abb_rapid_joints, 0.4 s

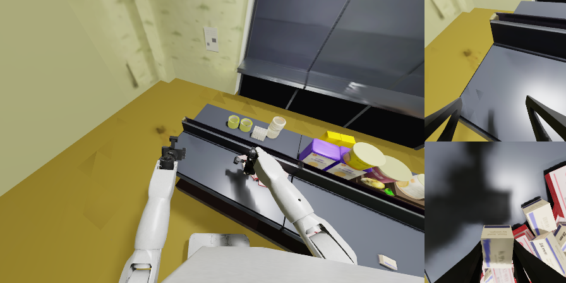R joints -12 -18 27 81 65 -42 83, 514 -167 66, -2 0 -100, 94 -34 -2, 36. L joints -5 9 1 -96 0 40 1, 605 294 178, 79 7 -61, -1 -99 -14, 89. Torso joints -135. Base. Camera 158 60 896, 58 1 -82, 2 -100 0
T_ROB_R: MoveAbsJ [-11.6,-17.9,26.6,80.9,64.6,-41.9,83.3], vmax, fine, tool0;
T_ROB_R: g_MoveTo 36.5;
T_ROB_L: MoveAbsJ [-4.7,8.6,0.6,-96.4,-0.1,39.8,0.9], vmax, fine, tool0;
T_ROB_L: g_MoveTo 88.9;
Set_torso [-135.0];
Set_base [0.0,0.0,0.0];

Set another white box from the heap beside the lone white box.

T_ROB_R: MoveAbsJ [-11.6,-19.4,26.6,87.0,67.4,-48.5,89.1], vmax, fine, tool0;
T_ROB_R: g_MoveTo 34.3;
T_ROB_L: g_MoveTo 88.8;
Set_base [-0.1,0.0,0.0];
